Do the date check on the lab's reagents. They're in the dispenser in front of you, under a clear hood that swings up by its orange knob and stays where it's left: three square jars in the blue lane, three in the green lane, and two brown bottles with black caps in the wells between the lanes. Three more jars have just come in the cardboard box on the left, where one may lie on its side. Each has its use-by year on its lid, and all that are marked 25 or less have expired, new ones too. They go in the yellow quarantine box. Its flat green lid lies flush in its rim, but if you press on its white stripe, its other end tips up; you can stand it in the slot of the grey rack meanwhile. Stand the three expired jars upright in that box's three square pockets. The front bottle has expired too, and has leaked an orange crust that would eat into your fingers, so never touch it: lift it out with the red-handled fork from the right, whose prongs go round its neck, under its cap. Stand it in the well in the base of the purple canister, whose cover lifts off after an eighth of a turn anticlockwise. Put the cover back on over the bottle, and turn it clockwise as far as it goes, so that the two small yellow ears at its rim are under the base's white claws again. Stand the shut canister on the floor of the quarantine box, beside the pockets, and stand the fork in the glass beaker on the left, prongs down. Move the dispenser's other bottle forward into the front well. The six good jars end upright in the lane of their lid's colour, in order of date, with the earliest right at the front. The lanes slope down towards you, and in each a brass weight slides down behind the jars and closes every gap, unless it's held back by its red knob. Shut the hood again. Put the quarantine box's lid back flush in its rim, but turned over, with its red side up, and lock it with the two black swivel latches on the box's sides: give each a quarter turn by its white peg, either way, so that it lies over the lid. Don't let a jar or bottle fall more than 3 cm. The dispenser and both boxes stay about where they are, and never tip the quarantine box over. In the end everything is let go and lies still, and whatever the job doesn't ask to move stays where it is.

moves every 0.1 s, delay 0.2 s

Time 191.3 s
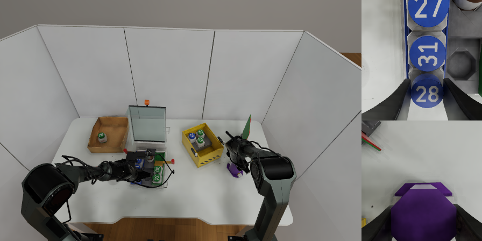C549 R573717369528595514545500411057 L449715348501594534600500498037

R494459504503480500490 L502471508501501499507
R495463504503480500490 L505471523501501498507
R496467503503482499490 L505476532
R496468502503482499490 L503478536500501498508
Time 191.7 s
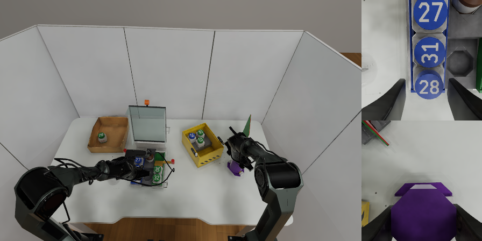C549 R571707368524596517559499419057 L449708350499594534600501498048

R496469502503482499490 L502481536499501499508
R496470502503483500490 L502483534
R492469503503481500490 L502490521
R488467505503478500490 L501496509
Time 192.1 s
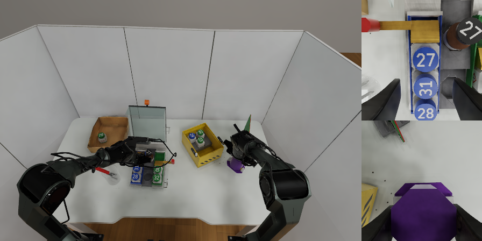C549 R569701367521596521571499430057 L449702361501594534600500497055

R484466507504476500490
R481467509505475500490
R477470510505475500490
R474473511505475500490 L502500500
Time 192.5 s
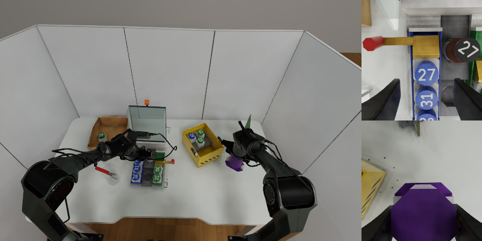C549 R566695366515596523585499447057 L449700365500594534600501497055

R471475512505475500490 L502500500
R469477513505475500490
R467479515506475501490
R467481516506475501490
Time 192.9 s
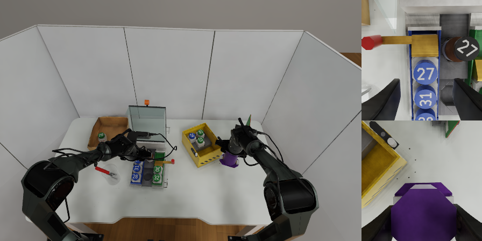C549 R556690368507596526597500474057 L450700364501594533600500497055

R469485518505475501490
R470489521505475500490
R474492525505475500490
R476493527505476500490
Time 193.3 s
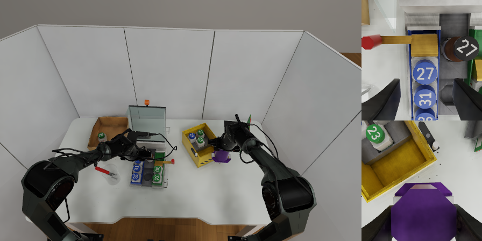C549 R546687371498596528600502501057 L450700364501594533600500497055

R480494529505477501490
R483494528505480501490
R486494525505483501490
R492493518504489501490
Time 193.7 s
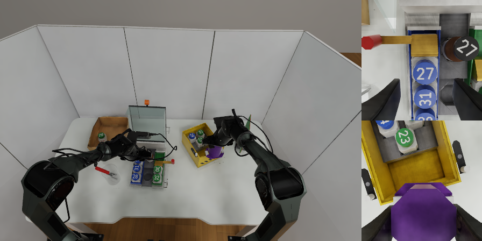C549 R539689378491596527597502526057 L450700364501594533600500497055

R495492516504491501490
R496491515504493501490
R495491515505493500490
R495490515505493501490
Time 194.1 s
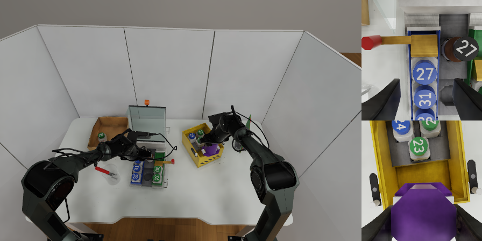C549 R537690381487596525593503537057 L450700364501594533600500497055

R495491515505493501490
R495490515505493501490
R496490514505494501490
R498489512504496501490
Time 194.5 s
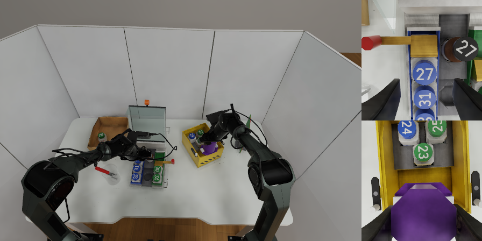C549 R535691383485596524590503544057 L450700364501594533600500497055

R499489509504498501490
R500489508504499501490
R500488507505500501490
R500488507505500501490
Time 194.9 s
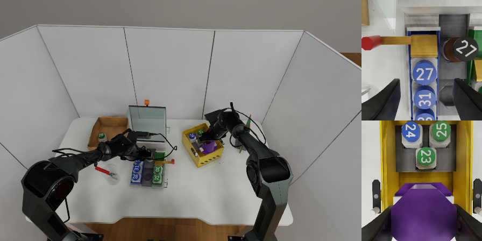C549 R534692384484596523589503546057 L450700364501594533600500497055

R500488507505500501490
R500489507505500501490
R500490507504500501490
R500491505503500501490
R500493503
R500496501
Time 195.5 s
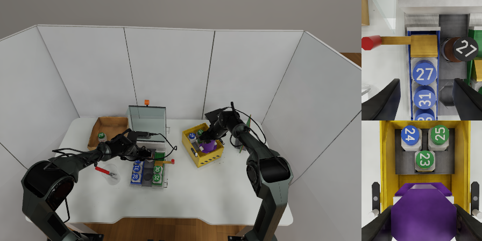C549 R534690386483595526588503547057 L450700364501594533600500497055

hold
hold
hold
R500506500500498500490 L499512502
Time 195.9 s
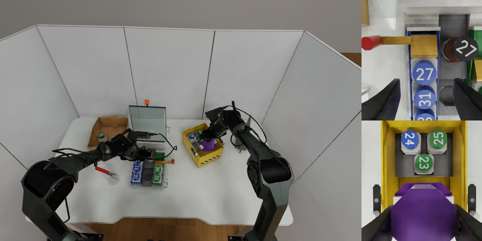C549 R534689386483595527588503547057 L450700364501594533600500497055

R501511499501497500490 L499524505
R501525499 L499530506
R501538498 L498531504
R501546497 L497523503
R501552497 L498516502
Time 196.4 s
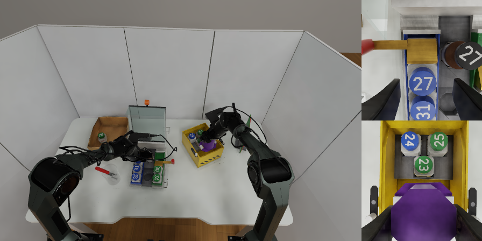C549 R535692387482594529587502549057 L450706367503594533600498497055

R501546497497500499490 L497509500
R501537497 L497505498
R501529497 L497503498
R500526497 L497503497
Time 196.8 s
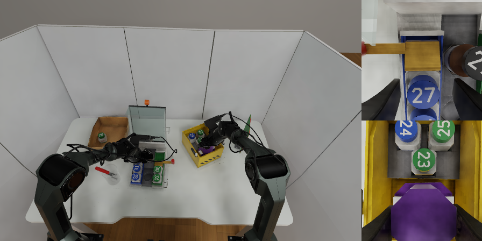C549 R535704387482594529587502549057 L451711368503594533600498497055

R500525496 L497503497
R501525496 L497503497
R500524496497500499490 L497503497
R501523496 L498502498
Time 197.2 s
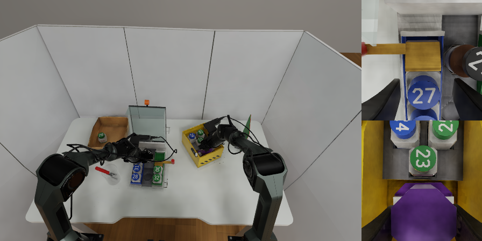C549 R534709387482594530587501549057 L450711368502594534600499497055

R501519495497500500490 L499501499500500501460
R500515495497500500490 L500500500501500500460
R501513494497500500490 L500500500500500500460
R501512494497500499490 L500500499500500500468
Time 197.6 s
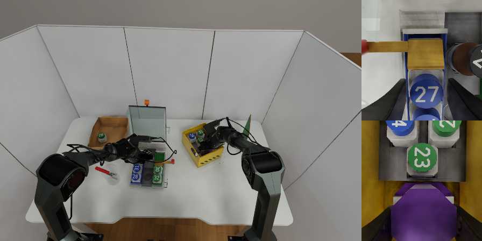C549 R534712388482594530587502549057 L450711367501594533600499497037

R501512494497500499490 L500500499500500500468
R501512494497500499490 L500500499500500500468
R501510494497500499490 L500494498
R500506496 L500487496
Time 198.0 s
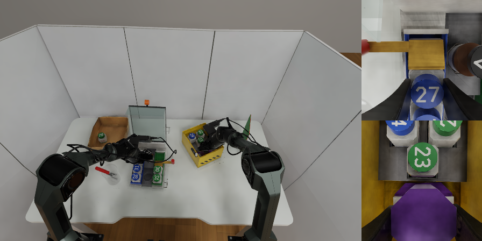C549 R534713387482594529587502549057 L450711367501594534600499497032

R500502498499505500490 L500474493
R499500499499511500490 L500463491
R500500500500510500490 L500456489
R498499500500505500490 L501453489
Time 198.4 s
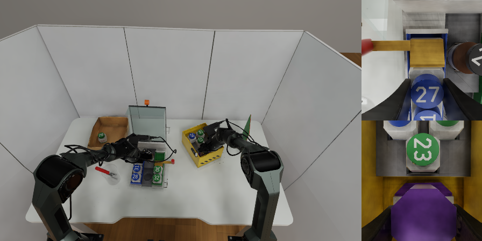C549 R535715386483595528589503546057 L449708367501594534600500497032

R499499499 L494456483500501498490
R499499498 L487461478500502496490
R499499498 L483466476500502495490
R499499498 L485475467499501495490
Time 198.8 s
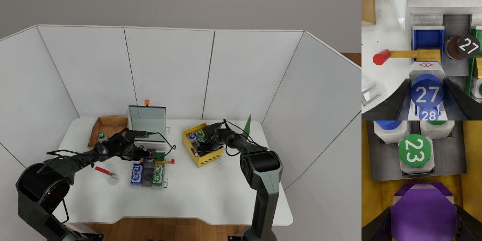C549 R535715387485595529592503539057 L448696363501594534600500497032

R499499498 L491480460498501495490
R499500498 L496484462498501495490
R499499498500500499514 L502490460499501494490
R499499498500500500514 L507494458499502494490
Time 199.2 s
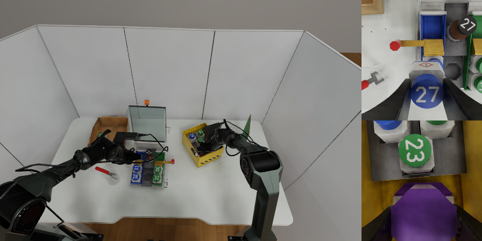C549 R535715387485595529592503539057 L443688353506594534600495496032

R499499499500500500512 L509497461499502494490
R501486499 L510505470500501493490
R501473498 L510513476500500493490
R501461498 L511518480500500493490
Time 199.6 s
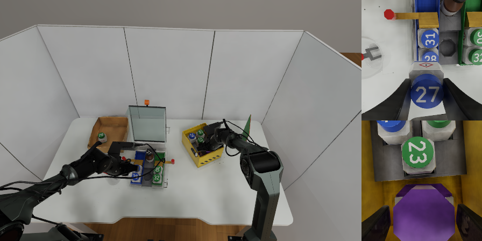C549 R535714387485594529592502540069 L443688340511594532599491494032

R501469500 L510510488501500494490
R509471502501503500500 L511515493502500493490
R516471503502506500500 L512523495502500493490
R523466505503509501500 L513532495501501492490
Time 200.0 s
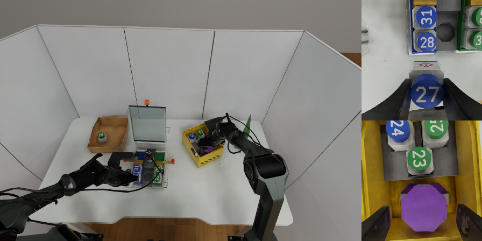C549 R535703387484594530592503540069 L445695333515594531599486493032

R529464508503512501494 L511523497501500494490
R533465509503513501494 L508510500501500496490
R534467508502513500500 L506499502
R537472510501514500500 L505507505
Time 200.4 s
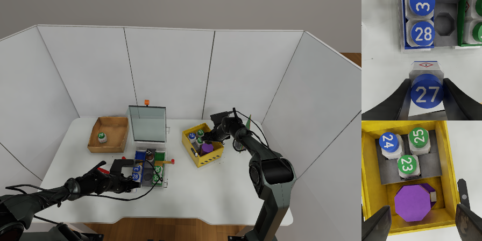C549 R540693388486593534595503532066 L446704331520593532598481493032

R540477512500515500500 L504517508
R542481513499516500500 L504524510
R544484513498516500493 L503516509
R545488512498516500493 L503506506
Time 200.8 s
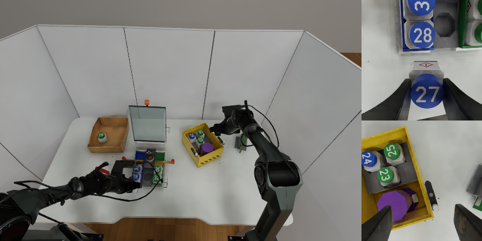C549 R553682393492592539599503515064 L447709333521593532598481493032

R545492510497516500500 L503499504
R545498511496517500495 L503498503
R545502513495517500495 L502499502
R542506514495515500500 L502499502
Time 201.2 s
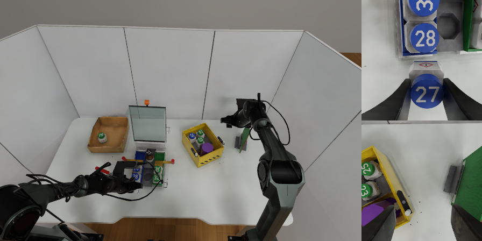C549 R564677397497592540600503500057 L447711334521592532598480492032

R530508509496511500500 L502499502
R524511508496509500500 L502499502
R521513508496508500500 L501499502
R521513508496507500500 L501498502
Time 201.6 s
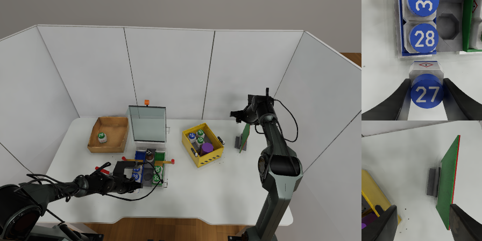C549 R576676402503593538599503484054 L448711334522592532598480493032

R520513507496506500500 L501498501
R518512505496505500500 L501498501
R515511504497505500500 L501498501
R513510503497505500500 L501499501
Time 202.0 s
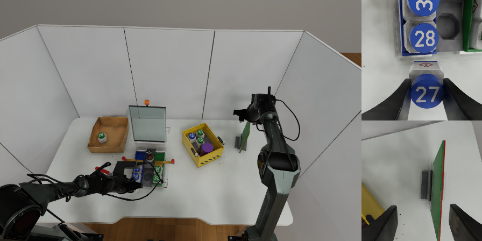C549 R580678405505593536598503479054 L447711334522592532598480493032

R513510503497504499500
R513510504497504499500
R513510503497504500500
R510509502497503500500
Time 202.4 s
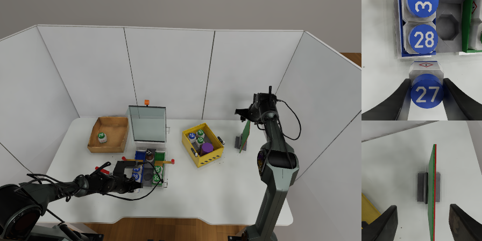C549 R583680406507594534597502475054 L448711334522592532598479493032

R508508500498502500500
R506507499
R505507499
R505507499
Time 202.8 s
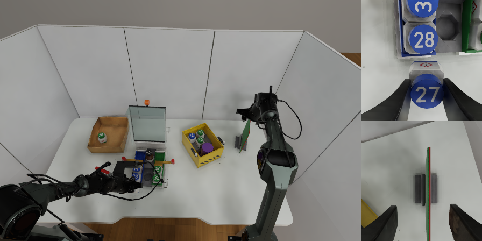C549 R585681407507594533596502473054 L448711334522592532598479493032

R505507500
R504506500
R503505500
R502502500
hold
